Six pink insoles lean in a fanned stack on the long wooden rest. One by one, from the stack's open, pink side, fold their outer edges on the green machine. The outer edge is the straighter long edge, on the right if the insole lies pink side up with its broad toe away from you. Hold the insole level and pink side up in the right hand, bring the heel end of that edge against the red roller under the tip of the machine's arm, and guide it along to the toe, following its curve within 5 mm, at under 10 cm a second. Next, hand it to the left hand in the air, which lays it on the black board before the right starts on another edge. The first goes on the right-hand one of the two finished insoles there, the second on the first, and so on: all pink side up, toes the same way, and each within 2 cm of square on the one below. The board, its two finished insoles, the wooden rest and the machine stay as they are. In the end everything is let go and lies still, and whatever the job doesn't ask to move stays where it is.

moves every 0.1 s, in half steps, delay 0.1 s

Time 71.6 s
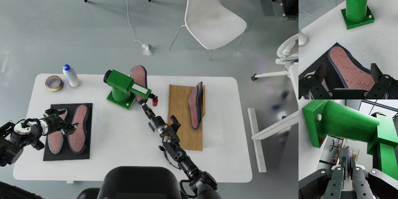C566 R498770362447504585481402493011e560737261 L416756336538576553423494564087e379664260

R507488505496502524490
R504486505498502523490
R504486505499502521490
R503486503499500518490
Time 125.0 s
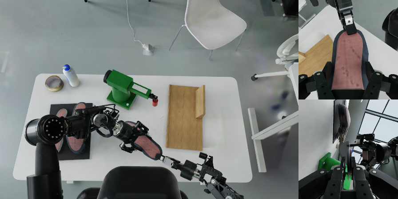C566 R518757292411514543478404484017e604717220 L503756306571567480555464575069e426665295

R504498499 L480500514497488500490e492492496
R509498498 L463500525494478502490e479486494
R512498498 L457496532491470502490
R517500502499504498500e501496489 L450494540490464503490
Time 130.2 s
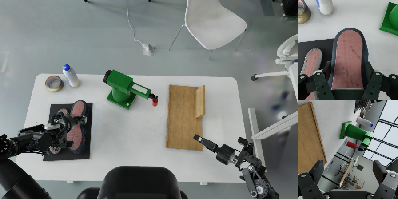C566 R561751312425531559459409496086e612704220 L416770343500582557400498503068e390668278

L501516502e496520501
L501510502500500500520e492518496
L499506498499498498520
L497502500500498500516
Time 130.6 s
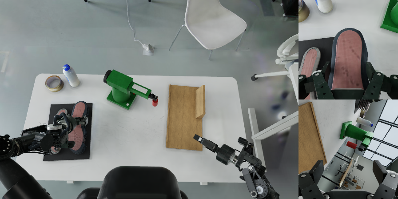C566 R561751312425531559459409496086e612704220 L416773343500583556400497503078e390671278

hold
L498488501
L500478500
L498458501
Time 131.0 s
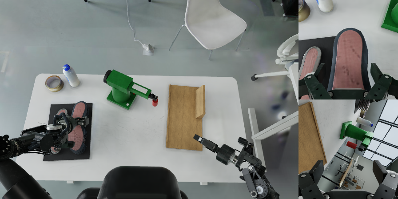C566 R561751312425531559459409496086e612704220 L416772343499583556400497503087e390670277

L500444500
L499434493
L499432483503500497500e470472450
L498440476503500495500e468478444
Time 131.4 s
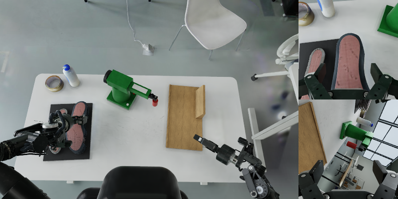C566 R561751312425531559459409496086e612704220 L416762341499583556400497503087e387664272

L496448473503498495500
L496462480
L497472487
L498486494
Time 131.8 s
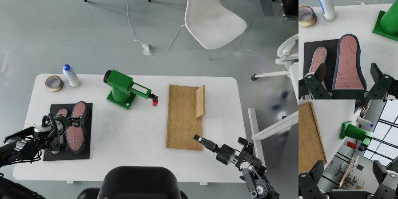C566 R561751312425531559459409496086e612704220 L416753336501582557400500503087e382661264

L499494498
hold
hold
hold
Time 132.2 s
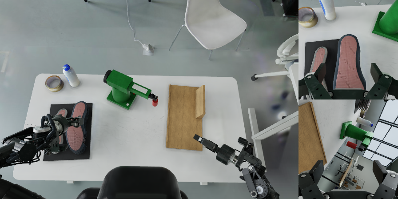C566 R561751312425531559459409496086e612704220 L416752336501582557400500503087e382661263

hold
hold
hold
hold
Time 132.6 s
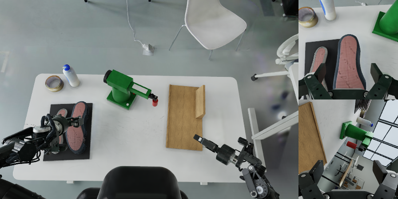C566 R561751312425531559459409496086e612704220 L416752336501582557400500502087e382661263

hold
hold
hold
hold
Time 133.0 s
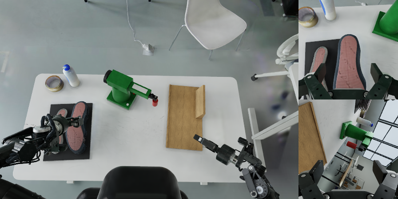C566 R561751312425531559459409496086e612704220 L416752336501582557400500502087e382661263

hold
hold
hold
hold
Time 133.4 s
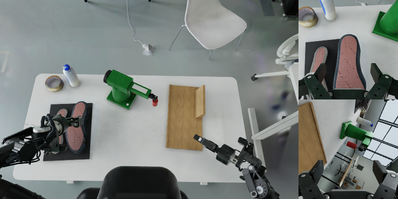C566 R561751312425531559459409496086e612704220 L416752336501582557400500502087e382661263

done
